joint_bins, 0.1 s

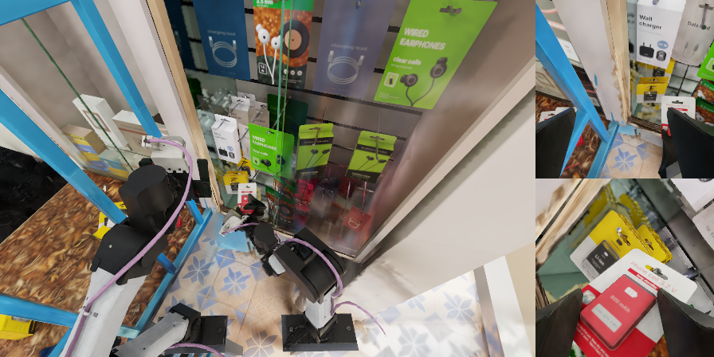R joints 38 102 28 80 6 -44, 374 40 157, 84 53 11, 33 -65 68, 70. L joints -23 58 85 -38 -23 0, 297 147 425, 98 1 -18, 0 -100 -7, 87. Camera -82 -61 866, 62 1 -78, -1 -100 -3

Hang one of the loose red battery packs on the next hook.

126 131 129 130 126 128 87 128 128 128 128 128 128 255
